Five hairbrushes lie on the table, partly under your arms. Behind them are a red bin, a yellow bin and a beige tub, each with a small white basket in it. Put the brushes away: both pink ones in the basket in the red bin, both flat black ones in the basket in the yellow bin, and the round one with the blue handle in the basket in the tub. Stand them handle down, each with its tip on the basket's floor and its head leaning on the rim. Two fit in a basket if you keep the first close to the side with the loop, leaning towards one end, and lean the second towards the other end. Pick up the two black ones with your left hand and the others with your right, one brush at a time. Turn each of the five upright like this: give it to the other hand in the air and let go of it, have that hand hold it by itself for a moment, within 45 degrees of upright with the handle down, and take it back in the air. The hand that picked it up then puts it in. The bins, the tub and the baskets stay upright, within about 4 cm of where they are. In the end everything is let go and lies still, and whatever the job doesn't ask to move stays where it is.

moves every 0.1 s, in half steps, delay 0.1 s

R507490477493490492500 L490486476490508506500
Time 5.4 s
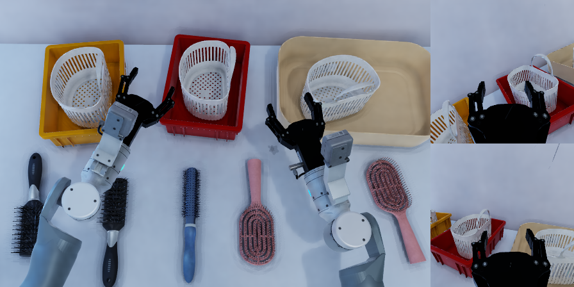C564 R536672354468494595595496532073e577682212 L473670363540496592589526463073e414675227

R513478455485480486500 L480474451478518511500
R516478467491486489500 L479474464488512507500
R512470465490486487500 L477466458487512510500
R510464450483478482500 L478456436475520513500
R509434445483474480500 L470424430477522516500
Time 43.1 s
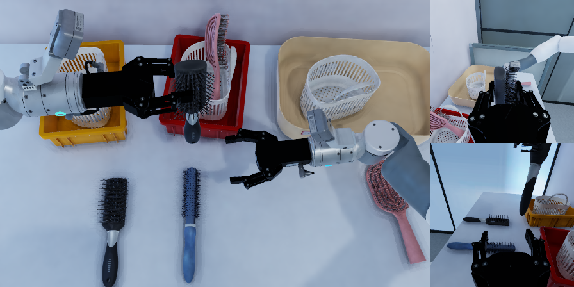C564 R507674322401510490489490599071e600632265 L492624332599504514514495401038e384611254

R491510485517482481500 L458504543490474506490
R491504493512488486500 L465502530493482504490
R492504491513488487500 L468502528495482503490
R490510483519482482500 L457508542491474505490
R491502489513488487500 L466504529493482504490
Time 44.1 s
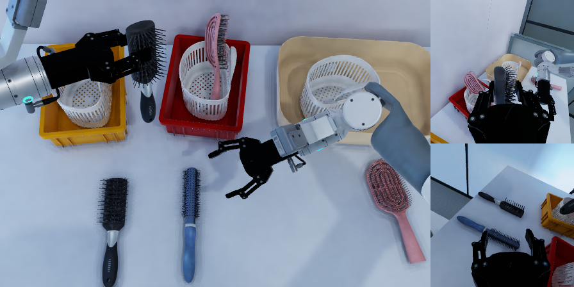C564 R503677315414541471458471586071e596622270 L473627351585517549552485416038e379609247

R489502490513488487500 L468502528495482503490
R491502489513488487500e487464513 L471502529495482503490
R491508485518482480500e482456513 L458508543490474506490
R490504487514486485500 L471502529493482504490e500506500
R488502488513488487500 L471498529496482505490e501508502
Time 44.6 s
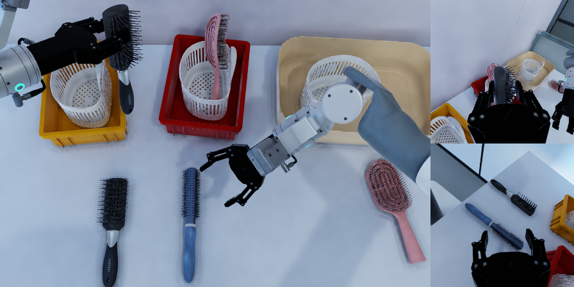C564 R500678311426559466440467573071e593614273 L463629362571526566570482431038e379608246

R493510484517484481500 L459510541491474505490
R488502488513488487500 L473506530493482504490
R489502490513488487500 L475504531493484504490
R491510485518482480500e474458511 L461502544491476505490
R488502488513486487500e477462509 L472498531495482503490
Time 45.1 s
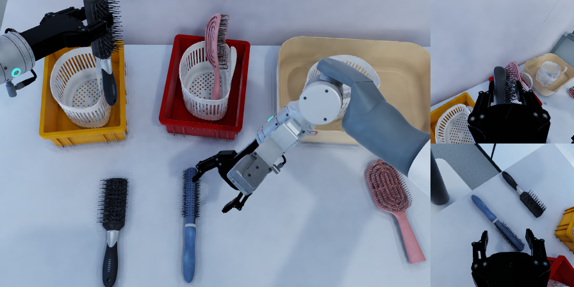C564 R498681307441574466426467558071e589608275 L452633372554535577584482450038e380608248

R491504489512488486500 L475498531495482503490
R494510485518484480500 L461504544491474505490
R489504486513486487500 L475498531496484505490
R490502487513486487500 L477498532496484505490
R490508487519484482500 L459504545491474505490
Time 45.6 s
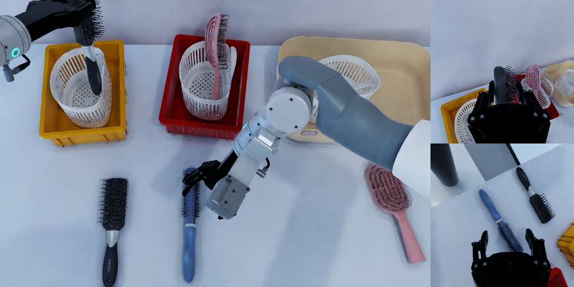C564 R496682303456585470415471544071e583600277 L442634381537542583593483467038e383607253

R488502488513488487500 L477498532495482503490
R491502489512488488500 L484516524497486502490
R493508488516486484500 L473542525495484503490
R489506486515486486500e466466502 L477548521495486503490
R490504487513488487500e466466502 L494558506497494502490
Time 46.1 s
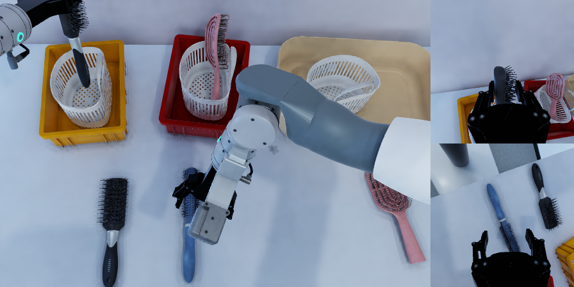C564 R494683300470593477407477529071e577594278 L435639388522546586597485483038e386608257

R494506490516486484500 L504568495
R493506488516486484500 L506580490e499538498
R491506485516484484500 L504576488e499540498
R489506486518482483500 L507566489
R490504487515486486500 L507552491
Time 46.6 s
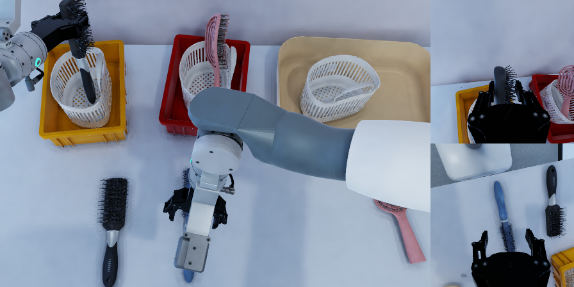C564 R492684297487598487402488513071e568588278 L435655388520547586598485485038e387614258

R492502491512490488500 L508540493
R493504492510492489500 L508536493
R493504492509492492500 L509532495
R494502494508492493500 L509526495
R496500498504496495500 L507518496
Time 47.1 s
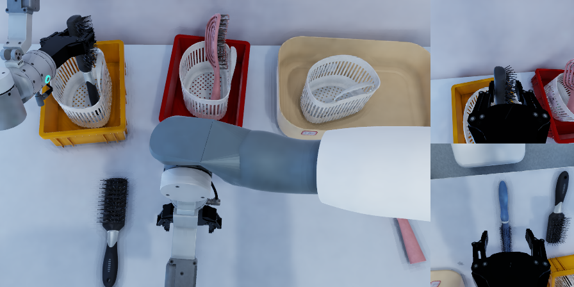C564 R490685294497600496400497502072e561584278 L435664386520547586598485485038e387617258

R497500499503498498500 L507516496
R497502499 L507516496
R497502499503500498500 L507518496
R497500499 L507518496
R497500499502498499500 L506514499
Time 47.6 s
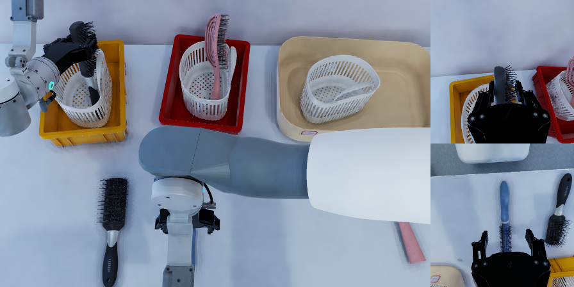C564 R490685293500600499400500500072e559583277 L436667386520547586598485485038e387618258

L504508500
L504504500
L505504497
L505504497
L503504498
L503504498
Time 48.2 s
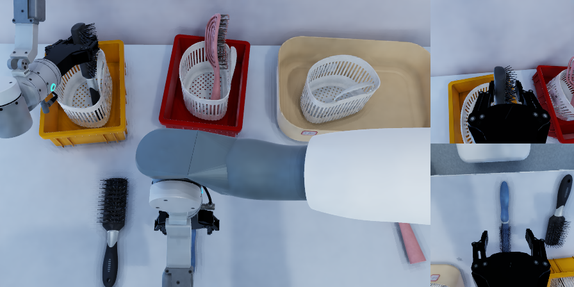C564 R489686293500600500400500499072e558583277 L436668386520547586598485485038e387619258

L503504498
L502504499
hold
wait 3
R500530500500502500475 L499502498498498501536
R500560500500502500475 L499500498498498501536
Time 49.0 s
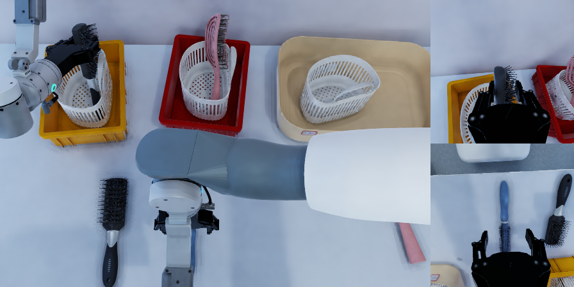C564 R489687294500600501400500500063e558585278 L436669386520548586598485485042e387619258

R503570493497500499484 L500498500500500500530
R500570493 L499492503502500499510
R500574496e501566521 L498494504
R500566493e507568519 L498494504
R497550488 L492478479
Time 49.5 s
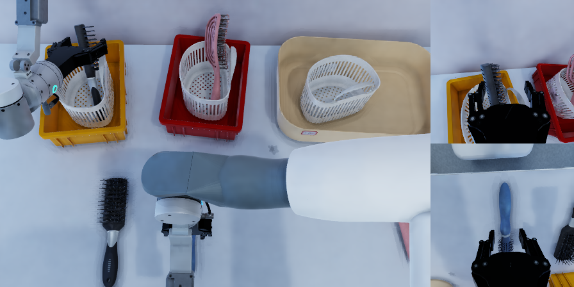C564 R489703294500600501400500500047e556594281 L436670385521548585598485485072e387619257

R499536494 L488462453
R501520497 L486468464
R501518497e510530506 L489470462504500502500
R502522499e513536506 L493466446506502506500
R499520494 L493470453505502504500
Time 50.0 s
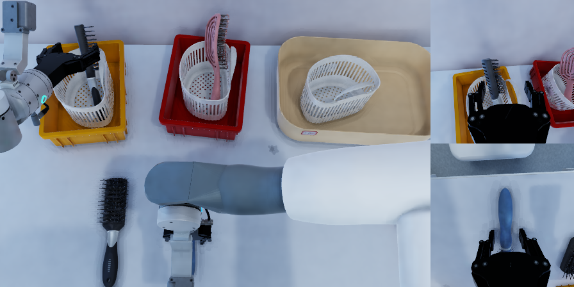C564 R489711294500600500400500500047e556602283 L435663376520547586598487484072e382616250

R500508496 L498480454509506511500
L506484448516510519500
R499500498501500502460 L510494447517510520500
R499500498501500502460e510514501 L514500452515508521500
R501500497500500500467e510516501 L516506453514510520500
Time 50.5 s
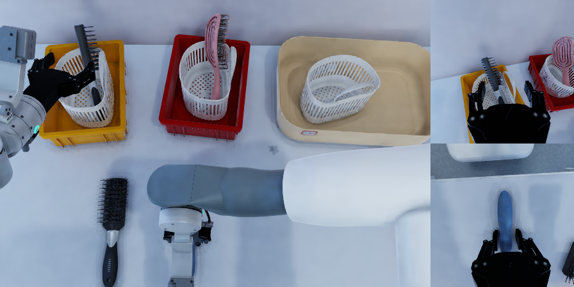C564 R489712294500600500400500500028e557605284 L436658364520539590597503477072e376615240

R500502496500502500479 L516506453516510519500
R499502498500500500479 L513508451514508520500
R502500499500500500479 L515508451514510520500
R503470501500504500490 L513506460513510518500
R505440504500508500490 L511508463509506515500
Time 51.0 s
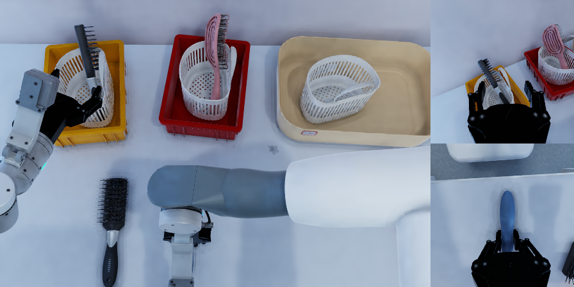C564 R489712293500600499400500501022e558605284 L441658353522528593592526471072e374615233

R500430512503508501490 L508504467510506513500
R505450516503522501490 L512504462511508514500
R510464520501534502490 L512506458514508520500
R515476521499538503490 L516506453515510521500
R515480521501538502490 L514508452514510520500
